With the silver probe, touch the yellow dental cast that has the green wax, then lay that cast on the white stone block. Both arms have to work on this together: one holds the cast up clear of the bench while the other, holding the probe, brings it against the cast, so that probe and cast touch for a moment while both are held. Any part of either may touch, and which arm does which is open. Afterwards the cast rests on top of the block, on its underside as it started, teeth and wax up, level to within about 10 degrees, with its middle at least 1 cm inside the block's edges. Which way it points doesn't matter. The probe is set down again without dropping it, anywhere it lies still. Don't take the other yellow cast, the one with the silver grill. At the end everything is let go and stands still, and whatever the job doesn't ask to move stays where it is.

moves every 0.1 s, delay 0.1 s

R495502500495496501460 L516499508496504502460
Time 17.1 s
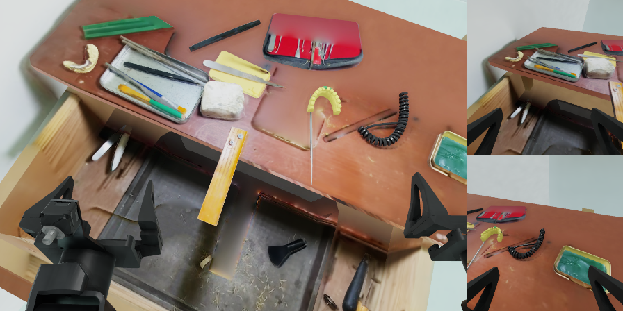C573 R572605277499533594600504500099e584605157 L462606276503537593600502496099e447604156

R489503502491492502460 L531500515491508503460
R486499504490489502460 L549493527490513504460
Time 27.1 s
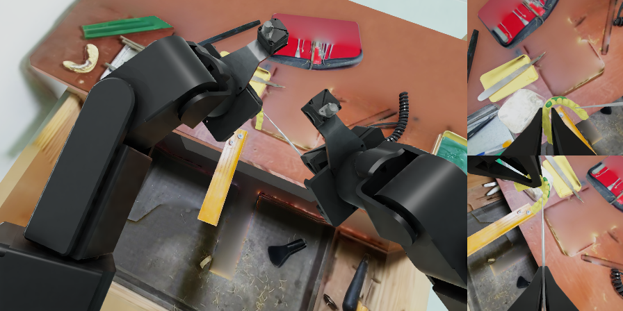C573 R525608283464582544577500564002e598587210 L505610305538588528558501418009e444576227

R499494502
R499497501
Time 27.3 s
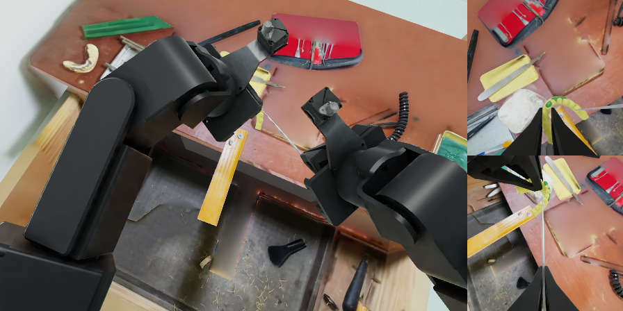C573 R524606283463582544577500564002e598587210 L505610305538588528558501418009e444576227

hold
hold
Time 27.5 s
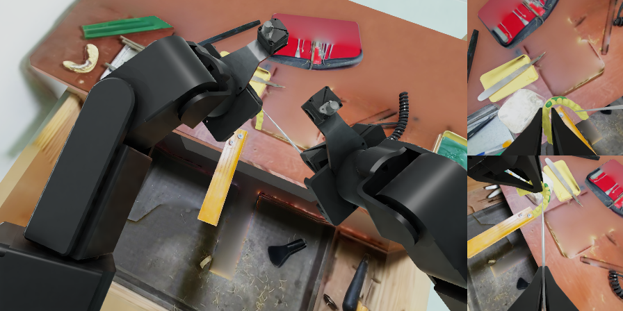C573 R524606284463581545577500564002e598587210 L505610305538588528558501418009e444576227

R499503502
R498508503
R499513502
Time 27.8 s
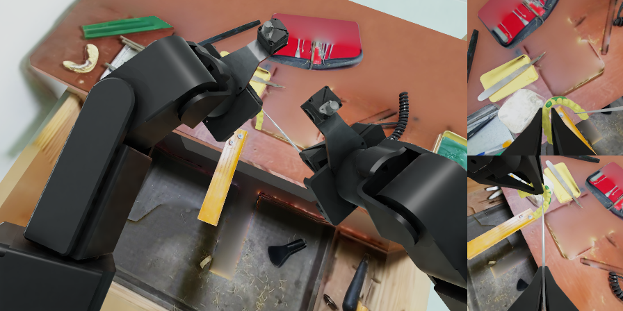C573 R524606284462580546577500564002e598587210 L505610305538588528558501418009e444576227

R500517501
R501514499
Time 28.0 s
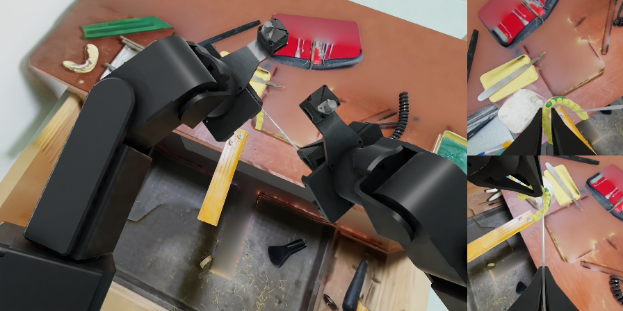C573 R523607285462580546577500564002e598587210 L505610305538588528558501418009e444576227

R501510498
R500508497
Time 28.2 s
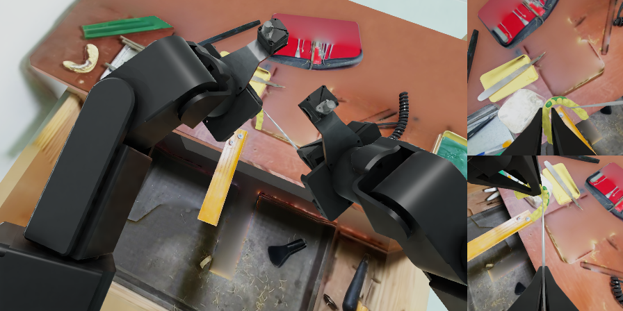C573 R524608285462580546577500564002e598587210 L505610305538588528558501418009e444576227

R500508497
R500508498
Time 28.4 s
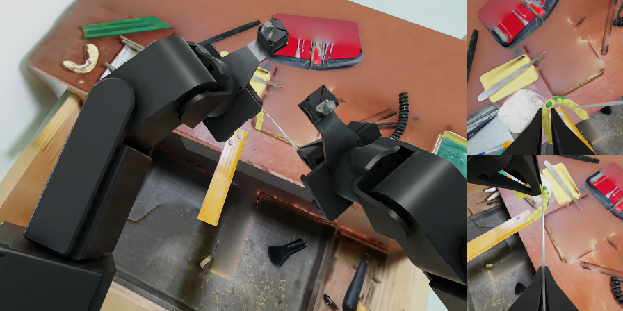C573 R524608285462580546577499564002e598587210 L505610305538588528558501418009e444576227

R500507498
R500504498
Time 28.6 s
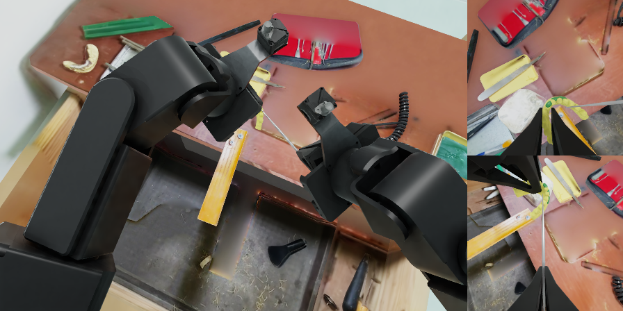C573 R524609285462581546577500564002e597587210 L505610305538588528558501418009e444576227

R500502499
hold
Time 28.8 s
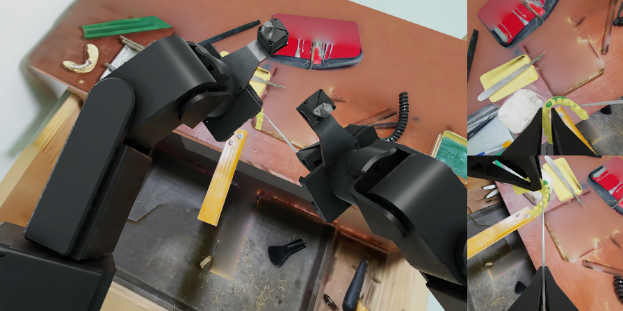C573 R524609285463581545577500564002e597587210 L505610305538588528558501418009e444576227

hold
R500503499
R500506500
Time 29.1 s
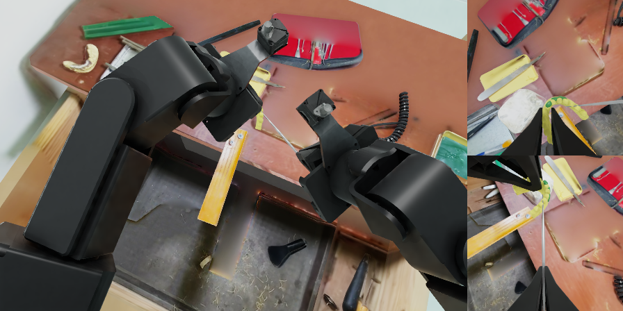C573 R524610285462581546577500564002e597587210 L505610305538588528558501418009e444576227

R500506499
R501505499
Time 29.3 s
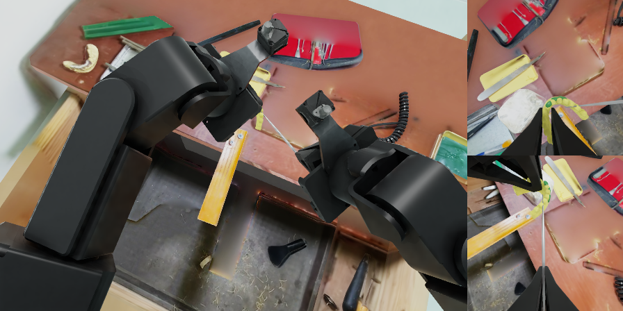C573 R523610285462580546577500564002e597587209 L505611305538588528558501418009e444576227

R501503499
R501503499
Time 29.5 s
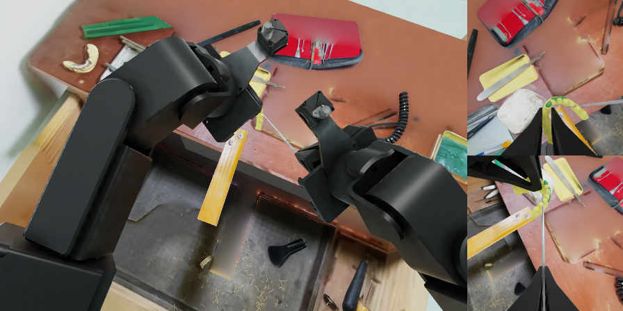C573 R523610285462580546577500564002e597587209 L505611305538588528558501418009e444576227

R501503499
R501503499
R501503499
R501502500
R501502500
hold
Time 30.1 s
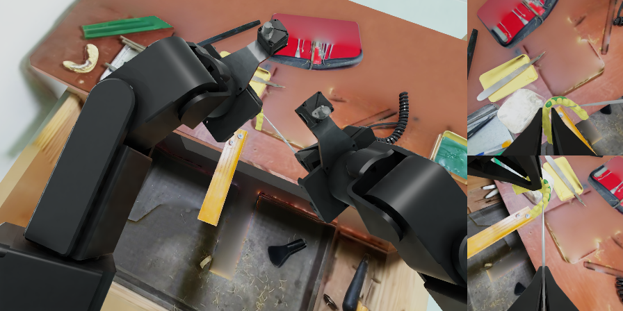C573 R523611285462581546577500564002e597588209 L505611305538588528558501418009e444576227

hold
hold
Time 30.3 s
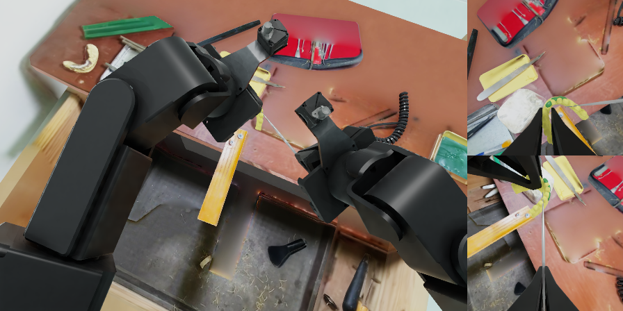C573 R524611285462581546577500564002e597588209 L505611305538588528558501418009e444576227

R508496500499502500498 L492497507501496499492
R517493500498503499498 L485495515503493499492
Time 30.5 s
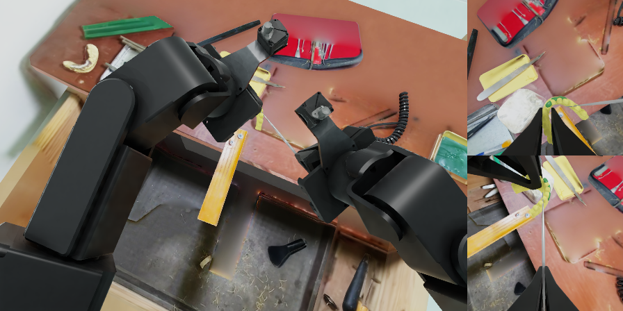C573 R524611285463581545577500564002e597588209 L505611305538588528558501419009e444576227

R518505508498504499498 L476498523505489499492
R519519518499505498498 L470503526505487500492
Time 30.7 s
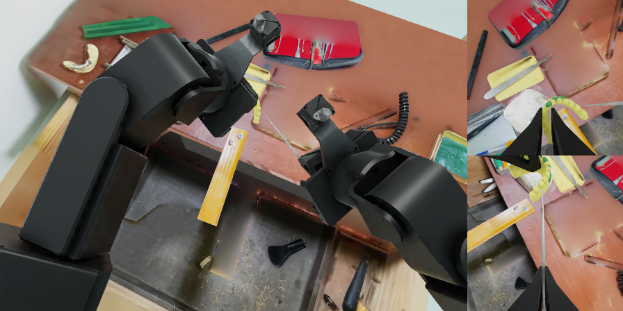C573 R525612284464583543577500563002e598587209 L503609308539586533562502422009e443576226

R515525516498505498498 L476511518503490500492
R510522511498505498498 L484515511501492500492
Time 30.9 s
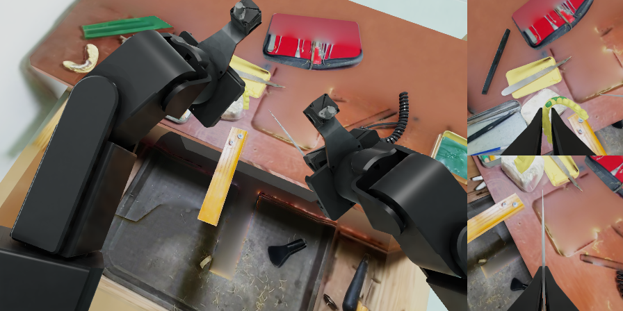C573 R528618286467584542579501561002e598587209 L498610312537584539568504427009e442576226

R504512507 L492516505500496500492
R499507505 L496516501
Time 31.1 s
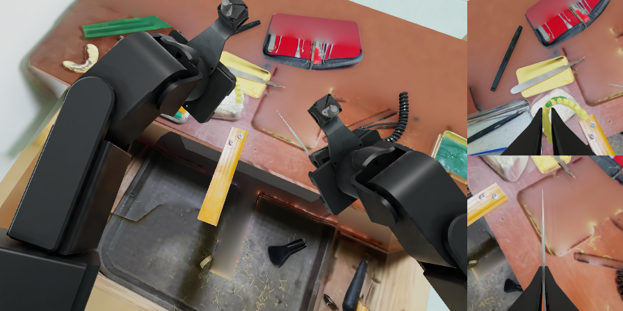C573 R531622288469585542581500559002e598587209 L496612315536583542572505430009e441576226

R498503503 L496517499
R499502502 L498516498
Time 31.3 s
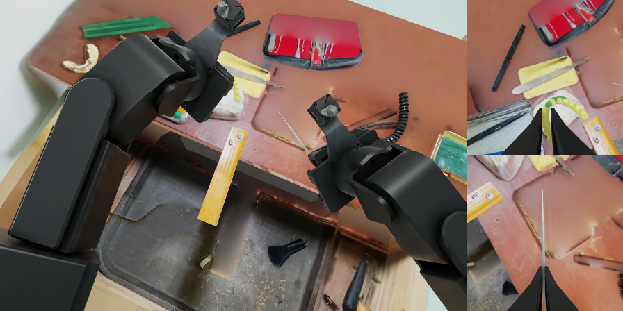C573 R531624288469585543582500558002e598588209 L495613316536583543572504431009e441576226

R498499502 L498513497
R499499501 L499510497
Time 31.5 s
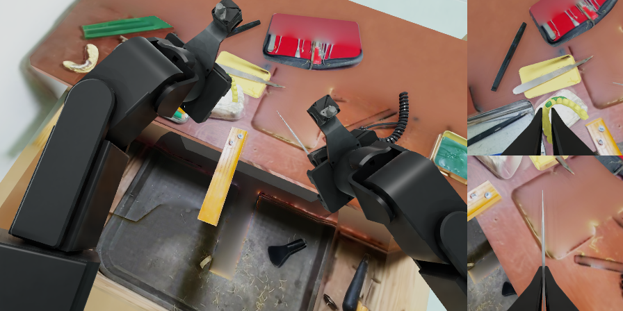C573 R531624288469585543582500558002e598588209 L495614316536583543573504431009e441576226

R499498501 L500509497
R499498501 L500508497
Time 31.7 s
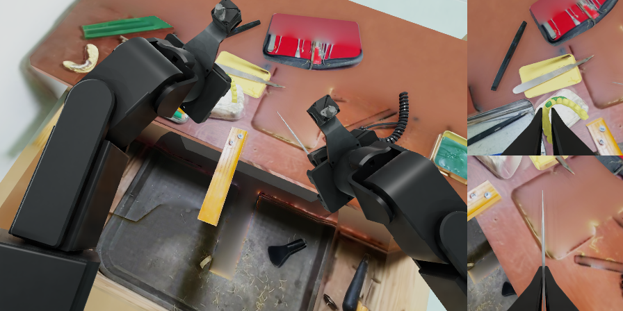C573 R531624288469585543582500558002e598588209 L495614316536583543573504431009e441576226

R499499501 L500508496
R499498501 L500508496
R499499501 L500508497
